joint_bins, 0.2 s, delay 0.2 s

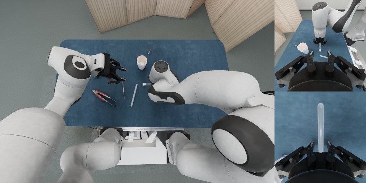R joints -2 21 24 -140 -22 158 81, 432 -43 23, 0 0 -100, -100 -9 0, 48. L joints 9 -19 -1 -149 -52 115 77, 410 156 267, 7 -71 -70, -100 -9 -1, 50. Camera 205 54 857, 18 2 -98, 6 -100 -1

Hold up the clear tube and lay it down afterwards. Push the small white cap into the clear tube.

121 104 139 128 156 108 107 145 128 128 128 128 128 128 128 150
